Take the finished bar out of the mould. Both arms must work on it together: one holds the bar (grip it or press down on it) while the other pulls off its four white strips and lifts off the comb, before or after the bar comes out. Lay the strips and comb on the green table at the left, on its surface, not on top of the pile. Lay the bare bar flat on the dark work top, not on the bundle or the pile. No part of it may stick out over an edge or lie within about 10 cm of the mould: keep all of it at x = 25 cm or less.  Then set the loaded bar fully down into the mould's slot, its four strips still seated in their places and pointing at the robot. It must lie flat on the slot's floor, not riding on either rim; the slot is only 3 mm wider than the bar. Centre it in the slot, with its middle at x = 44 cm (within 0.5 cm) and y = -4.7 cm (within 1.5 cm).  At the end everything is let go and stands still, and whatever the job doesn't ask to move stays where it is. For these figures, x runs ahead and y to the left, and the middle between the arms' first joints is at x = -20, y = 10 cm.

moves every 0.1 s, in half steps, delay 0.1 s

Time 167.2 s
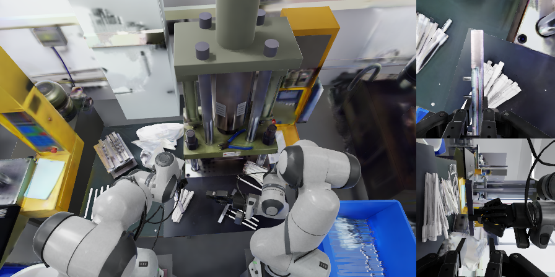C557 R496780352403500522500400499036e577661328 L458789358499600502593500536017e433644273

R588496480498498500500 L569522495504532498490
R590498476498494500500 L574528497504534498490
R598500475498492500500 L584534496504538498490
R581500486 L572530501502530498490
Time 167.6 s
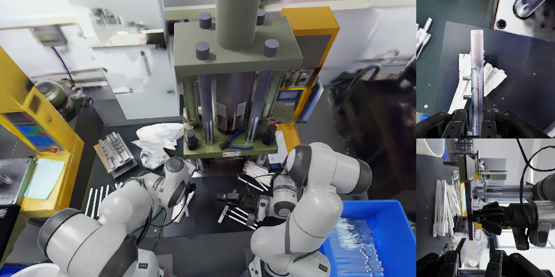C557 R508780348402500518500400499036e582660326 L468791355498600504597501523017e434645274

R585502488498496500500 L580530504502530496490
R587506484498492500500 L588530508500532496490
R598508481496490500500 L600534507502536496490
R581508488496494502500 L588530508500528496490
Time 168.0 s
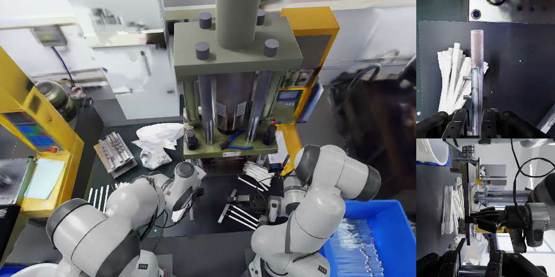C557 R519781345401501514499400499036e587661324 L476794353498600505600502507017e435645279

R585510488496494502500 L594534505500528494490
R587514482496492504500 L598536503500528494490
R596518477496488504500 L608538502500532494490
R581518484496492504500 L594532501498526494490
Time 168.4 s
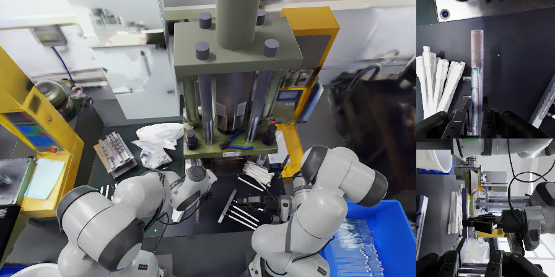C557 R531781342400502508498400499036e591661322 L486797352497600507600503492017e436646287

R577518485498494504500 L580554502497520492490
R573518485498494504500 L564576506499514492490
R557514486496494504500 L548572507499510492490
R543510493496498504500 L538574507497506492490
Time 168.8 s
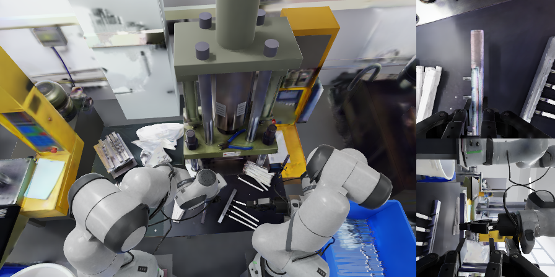C557 R541783340400502503498400499036e595664323 L495802351498600508598504481017e438649297

R526508496 L532568506494502494490
R516506495 L527554510496502494490
R512504495 L527544510498502494490
R512504495 L526532508501502492490
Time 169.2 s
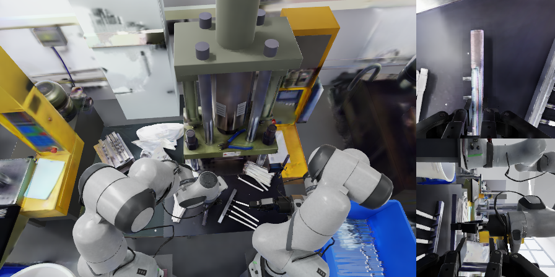C557 R544783340400502502498400499036e597665323 L496810351498600506598503480017e440653306

R512504495 L524522508500502494490
R512504497 L522516506500502494514
R510504499 L520512505500502494512
R506502500 L520510505500502494514
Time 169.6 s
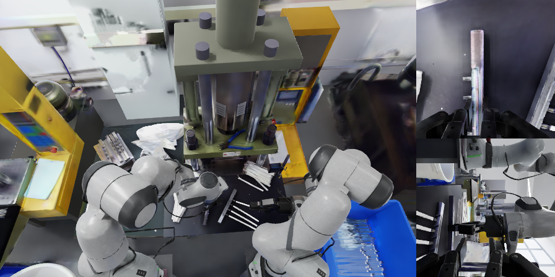C557 R545784339400501502499400500036e598666324 L497812351499600506598503480021e441654309

L516508503500502494505
L510490497
L506472494
L531458490494510500500
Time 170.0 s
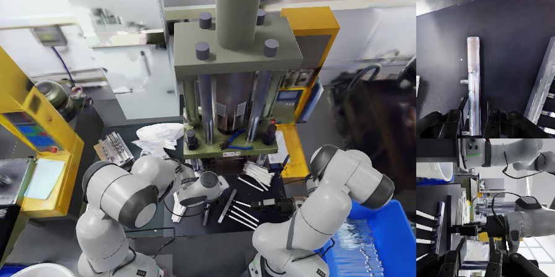C557 R545784339400500503500400501036e599666324 L499811353501600507598501480030e441654308

L549446489494522502500
L563456486494530504500
L563472486494532506500
L557488486492530505500
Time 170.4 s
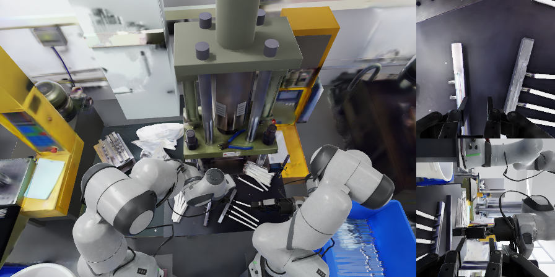C557 R545784339400500503500400501036e599666324 L507804352502600506596500472030e440653306

L539500489490522503500
L535508488490520503500
L533514486488516503500
L531516486488516503500
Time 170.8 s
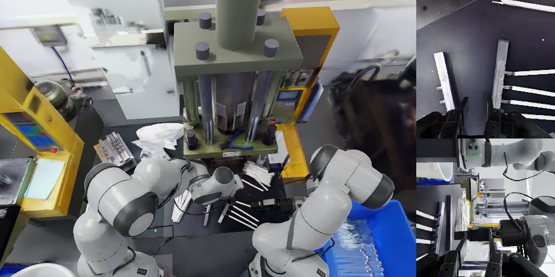C557 R545784339400500503500400501036e599666324 L513802351501600506592501462030e442653306

L531514486490514501500
L529514486490514501500
L525512488490512501500
L523512488490512503500
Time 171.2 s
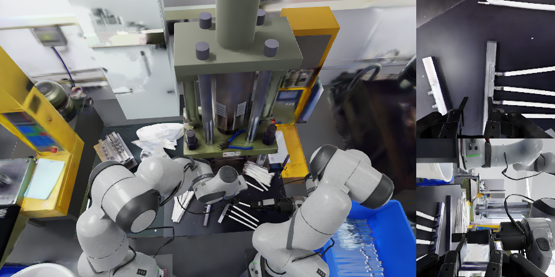C557 R545784339400500502500400501036e599666324 L517802351501600504590501457030e443655308

L523512488492512503500
L517512489492510501500
L511512489492508501500
L505512490492506501500
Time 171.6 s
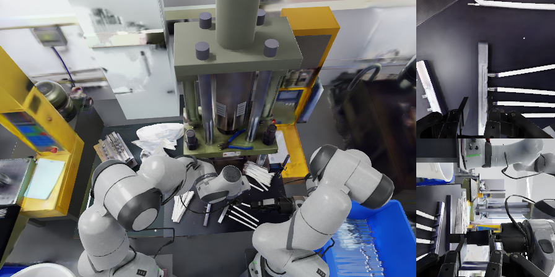C557 R545784340400500502500400500036e599666324 L520802350501600503589501454030e444655309

L503512492494504502500
L503510492494504502500
L501510492494504502500
L503510492494504502500
L502506494
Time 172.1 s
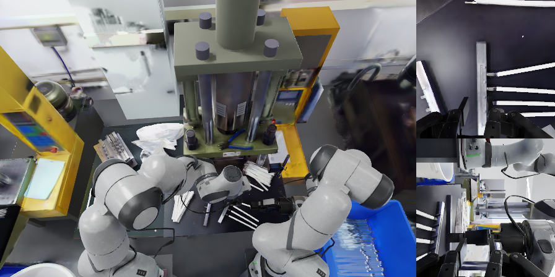C557 R545784340400500502500400500036e598666324 L520803350500600502588501452030e444656310

L502504496
hold
hold
L496498502
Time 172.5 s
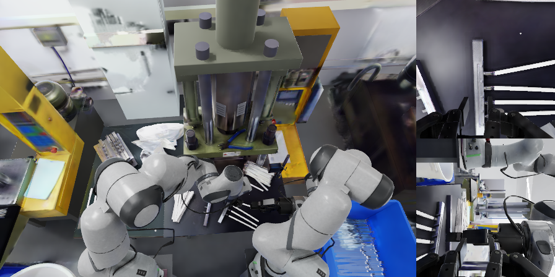C557 R545784340400500502500400500036e598666324 L521804349500600500587500451030e444657311

L496498502
L498498500
hold
hold
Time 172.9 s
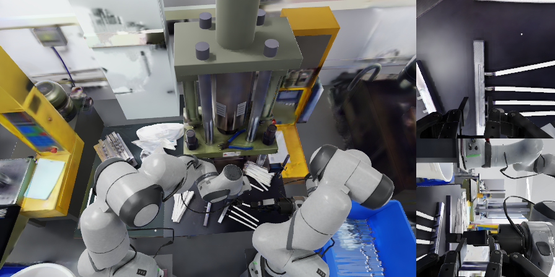C557 R545784339400500502500400500036e598666324 L520804349500600500587500452030e444657312

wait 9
L498522498
L498548498500498500500
L498560498
L504566498
L510556499
L514542501
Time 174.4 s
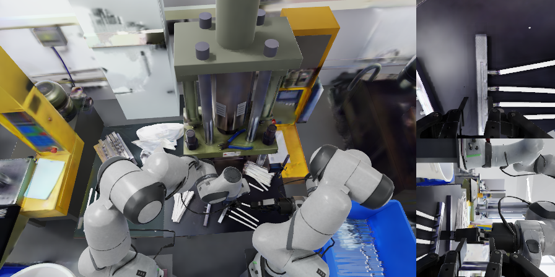C557 R545784339400500502500400500036e598666324 L518809349498600499588501452030e445659314

L516528505
L517518509
L517514509504498496469
L517512509504498496469
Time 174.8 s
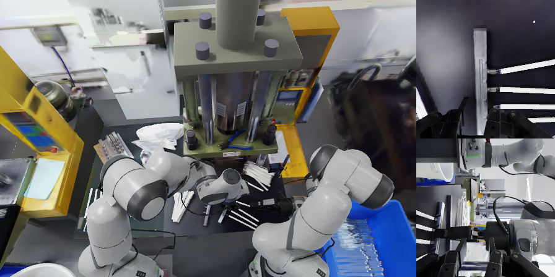C557 R545784339400500502500400500036e598666324 L518812348499600499588501452029e446660316

L514512505502498498473
L508512505500498498483
L506512502500498498483
L506512502500498498483
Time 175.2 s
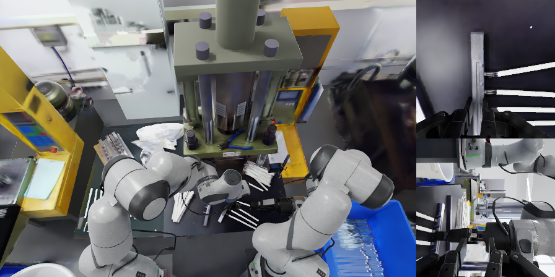C557 R545784339400500502500400500036e598666324 L520812349499600500588501452017e447661316

L504512502
L500500500500500500490
hold
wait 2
L500500500500500500514
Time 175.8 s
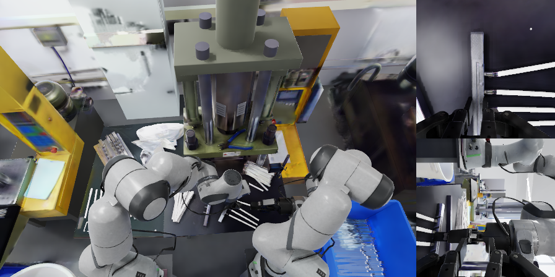C557 R545784339400500502500400500036e598666324 L520812349500600501588501453017e447661316

L500500500500500500507
L500500500500500500507
hold
hold
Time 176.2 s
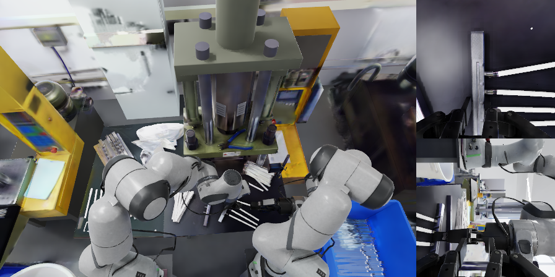C557 R545784339400500502500400500036e599666324 L520812349499600500588501453024e447661316

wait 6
L498500500
L500502502
L500504504
L502506504
L502504504
L502504502
L502504500
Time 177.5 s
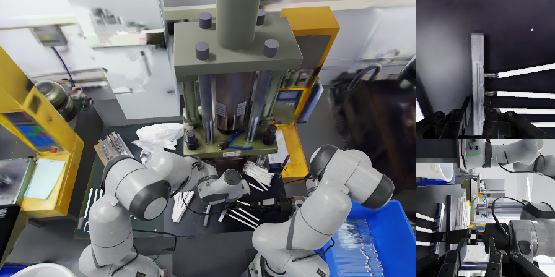C557 R545784340400500502500400500036e599666324 L520812349500600501588501453024e448661316

L502504500
L502504500500500500476
L502504500500500500476
L502504500500500500479
L500504500498500500483
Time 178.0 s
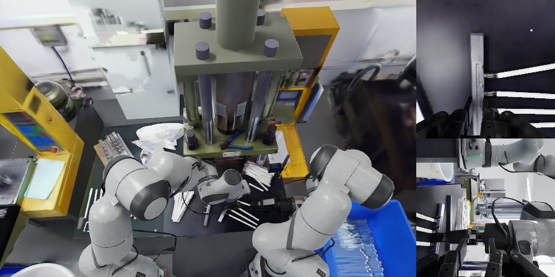C557 R545784340400500502500400500036e599666324 L520812349500600501588501453017e448661316

L500504500498500500482
L500504500498500500482
L500504500
L500504500
L500504500
L500504500
L498482498
L498462498
L475440508
L452420521
L427408535
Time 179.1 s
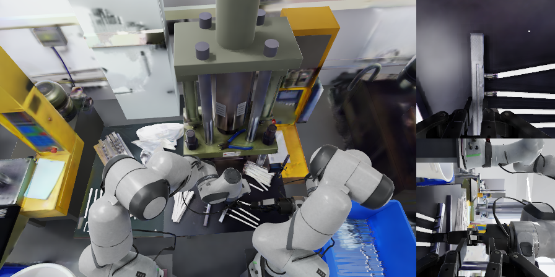C557 R545784340400500502500400500036e599666324 L521811350501600499589499454017e446661316

L407404540506504504490
L402410531508504507490
L404396521508506507490
L411378514508506507490
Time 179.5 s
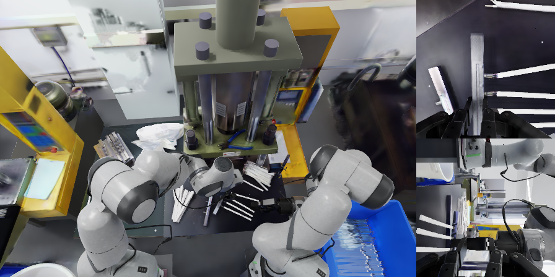C557 R545784340400500502500400500036e599666324 L513803357502600497589497454017e440656311

L421374507508506507490
L429378505509504509490
L442410496509504511490
L455440489509504509490
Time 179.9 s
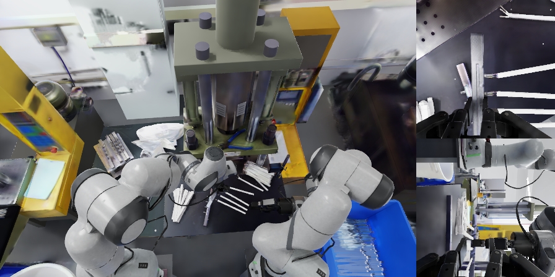C557 R545784340400500502500400500036e599666324 L506789361503600498588496453017e437650299

L465464484506504506490
L471478484504502506490
L473482486504502506490
L477480490504502506490
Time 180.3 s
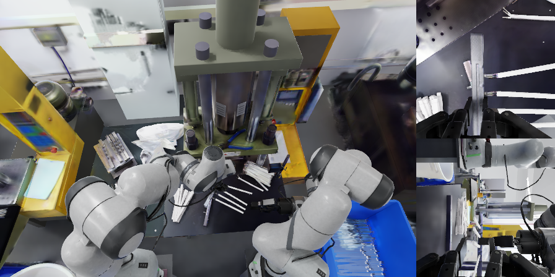C557 R545784340400500502500400500036e599666324 L503786360501600499588499452017e437648292

L480478493
L484478499
L490480503
L496486506
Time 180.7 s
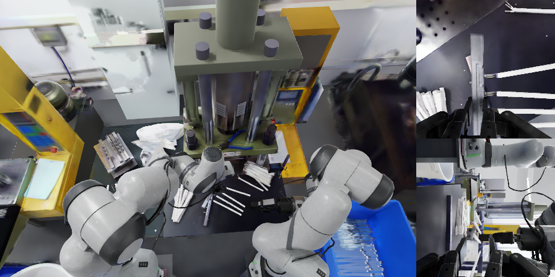C557 R545784340400500502500400500036e599666324 L501784358499600499587501451017e437647289

L500492504
hold
L504504500
L504506500
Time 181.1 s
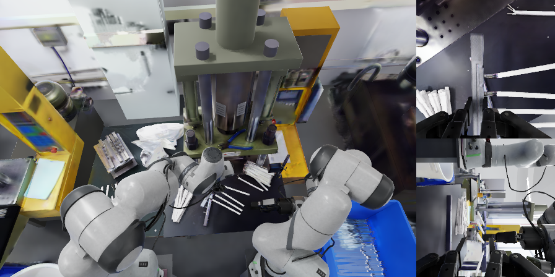C557 R545784340400500502500400500036e598666324 L500782359498600502587503451017e437646286

L504506500
L506506502
L506504502
R476502498502500502500 L506504502
R454502497 L506504502
R434504495504502504500 L506504502
R430504495 L506502504
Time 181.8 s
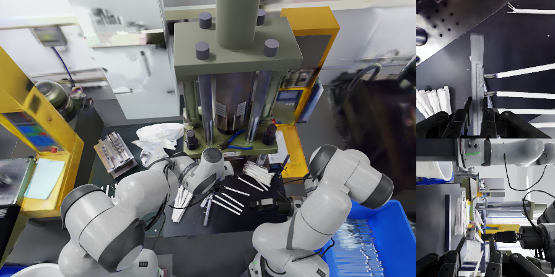C557 R542784340400499503501400501036e598666324 L500783358498600501587502451017e437646287

R436504494506500502500 L506500504
R446504494506498500500 L506498506
R456504495506498500500 L504498506
R466504498506498500500 L502498504
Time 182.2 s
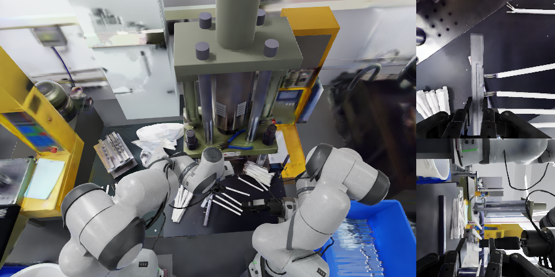C557 R533784340400498504502400501036e596666326 L501783359498600501587502451017e437646287

R472504498506498500500
R474504498506500500500
R476504498506500500500
R478502496506500500500
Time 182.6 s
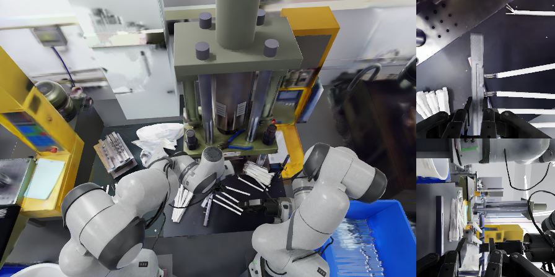C557 R529784340400498504502400501036e595666327 L501783359499600501587501451017e437646287

R484502497506498498500
R488504497506498498500
R492502497506498498500
R494502498506498498500
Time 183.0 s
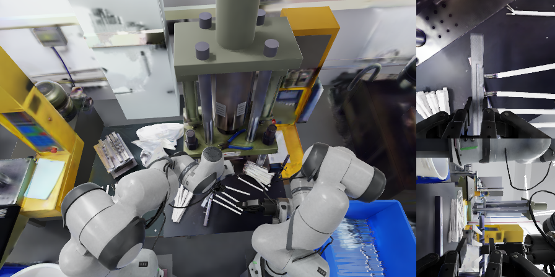C557 R528784339400498504502400501036e594666327 L501783359499600501587501451017e437646288

R494502498506498500500
R494502498506498500500
R494502500506498500464
R496502500504500500464
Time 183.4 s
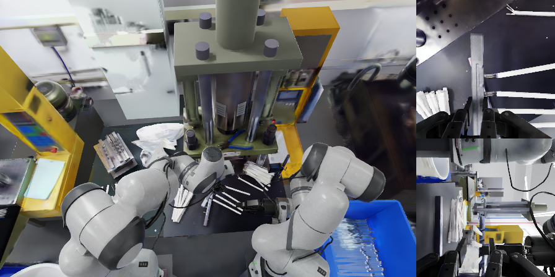C557 R527784339400498504502400500034e594666327 L501783359499600501587501451017e437646288

R500502500502500500468
R502502500500500500477
R504502500500502500488
R504500500
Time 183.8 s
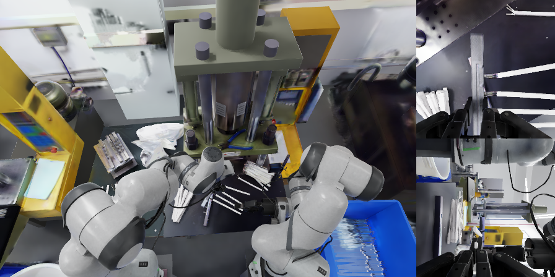C557 R526784339400498503502400498003e593666328 L501783359499600501587501451017e437646288

R504500500
hold
hold
hold
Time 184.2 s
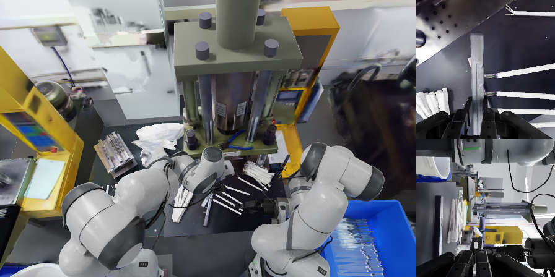C557 R527784339400498504502400498003e593666327 L501783359499600501587501451017e437647288

hold
hold
R500500502
R496500504
R496500504
R496500504
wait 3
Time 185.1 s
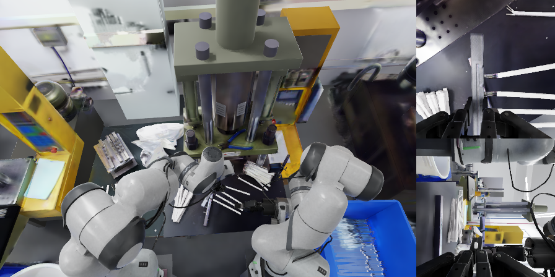C557 R526784339400498504502400498003e593666328 L501783359499600501587501451017e437647288

L498500498500500500519
L500500498500500500519
L500496498500500500519
R496492500 L500492498500500500510
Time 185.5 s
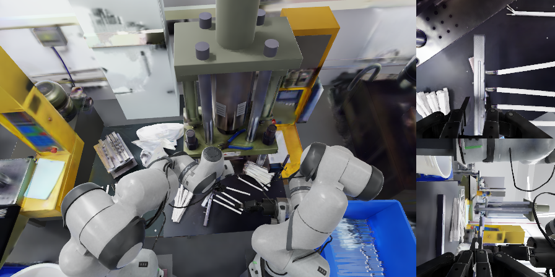C557 R527786340400500504500400498003e593666328 L501783359499600501587501451030e437646287

R496486498500498506497 L500476496
R496486498500498506497 L500462496
R496486498500498506497 L491436491498498500500
R496488498500498506497 L481416487
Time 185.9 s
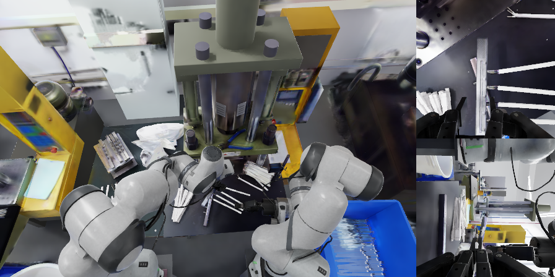C557 R527786340400500505500400498003e593666328 L500781360499600502587502451036e437646285

R496490498 L481422487498496500500
R499494508498502502497 L459440481500494498500
R501496518498506500497 L440462476498492498500
R504498526498512498497 L418482468498490498500
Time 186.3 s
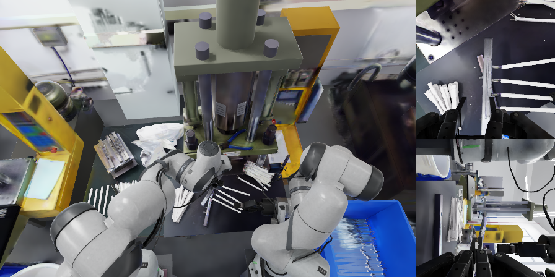C557 R526784340400498505502400498003e593666328 L496771360499600503589502454036e437645273

R505498544496520496497 L404490465498488498500
R506496557494526496497 L400492463498486498500
R508496561492528493497 L402490461498486496500
R508494563492532493497 L404488461500488496500
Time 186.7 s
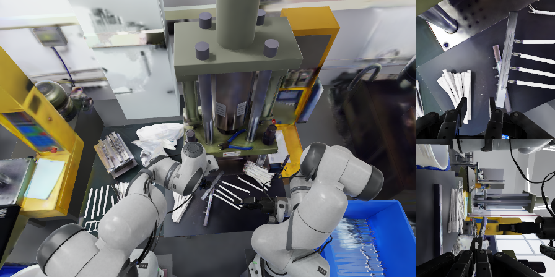C557 R526785346401498513501400499003e593666328 L483769357499600502591502460036e435646262

R510492565493532491497 L406488461500488496500
R510492565493534489497 L408488462500488496500
R511492569491534489497 L408490462500488496500
R511494571491536487497 L408490462500488496500
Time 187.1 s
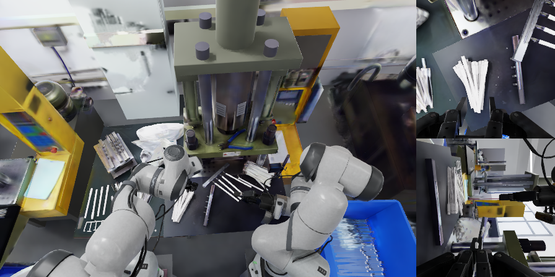C557 R527784356404499528501400502003e592665327 L468768354499600503594502466036e433647251

R510496561491532487497 L424492465498490496500
R507498567489534487497 L452494471498494496500
R503500574489538487497 L479496479
R496504584487542487497 L495498486
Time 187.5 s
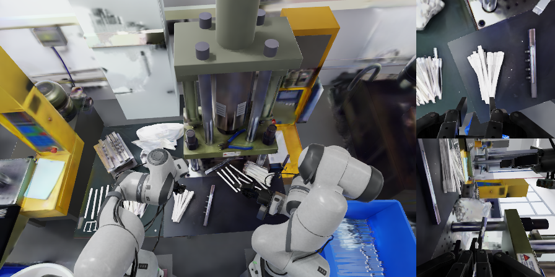C557 R528783367411502545500400505003e589662325 L457767351500600504596501471036e431650243

R490504586487542487497 L503500488
R482506585487540487497 L505502490
R478508585487538489497 L505504490
R486506555489526491497 L505502492
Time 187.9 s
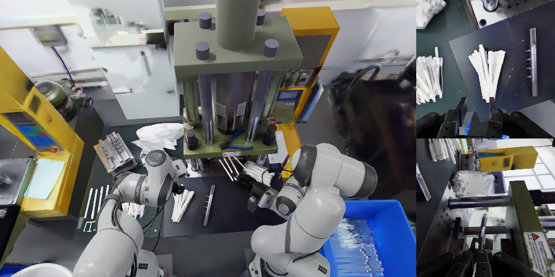C557 R525784382423507564499400509003e584660325 L456766350500600504596501471036e431651241

R484506555489524491497 L502502496
R488508557488526493497
R494508552490524493497
R489506549490520493497
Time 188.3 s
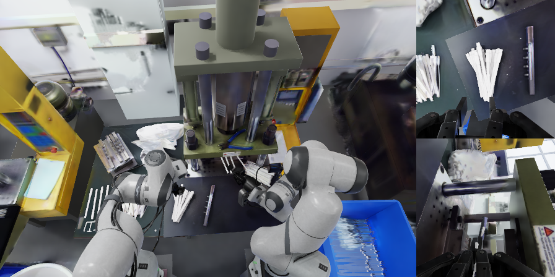C557 R522785391433510574500401512003e579660326 L457767349502600503596499471036e431651241

R489508547490518493497
R491508549490518493497
R489508543492516493497
R492508533492510493497 Le512504497
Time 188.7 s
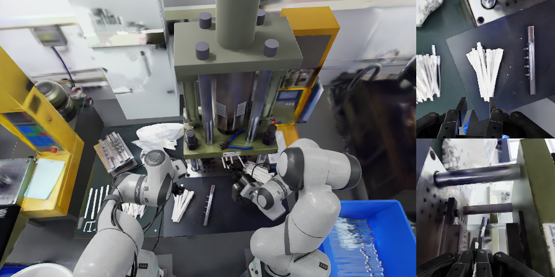C557 R520785398441512580501401515003e575659327 L456767349501600503596499471036e432651241

R494508526492508493497 Le512504495
R498510524492508493497
R498510524494508494497
R496510524494508494497 L500496500
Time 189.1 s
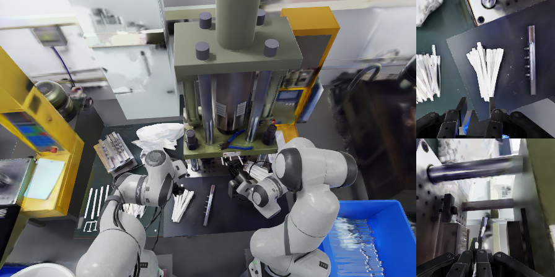C557 R518785402445513583501401516003e573659327 L456767349501600503596500471036e433651240

R494512522494508494497 L502496500
R492514522492508493497
R493514516494504494497
R495514510494502494497e506502502
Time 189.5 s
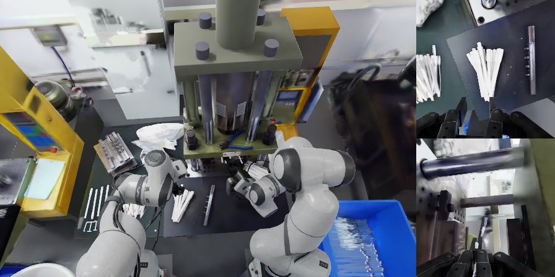C557 R518785404449513585502401516003e572659327 L456767349501600503596500471036e433651240

R500514506494502494497e508502501
R504516506494502494497
R508514507494502494497
R508514507496502494497
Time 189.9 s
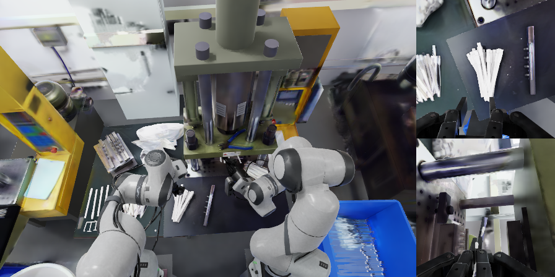C557 R517785405449514585502401517003e572659327 L457767349501600503596500471036e433651240

R506510506496502494497
R502506504
R500504500
hold
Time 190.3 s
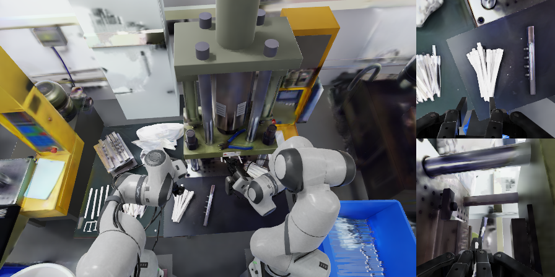C557 R518787406450516585500402519003e573660328 L457767349501600503596500471036e433651240

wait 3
R500512498
R500524498
R500536498
R500542502
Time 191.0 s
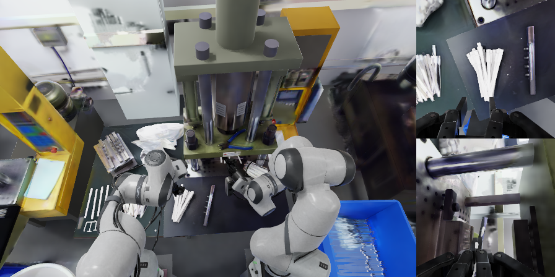C557 R517788405450517585499402519003e573660328 L457767349501600503596500471036e433651240

R502534504e533540540
R502530504e535540539
R500526500504498504497
R498516498504496504497
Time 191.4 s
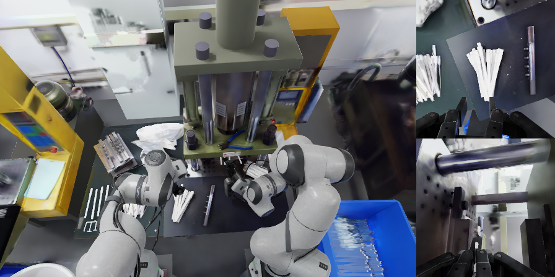C557 R518793406451519585498402520003e576664333 L457767349501600503596500471036e433651240

R494516496502496504497
R494518494502496504497
R494516494e525524518
R494516494500496504497
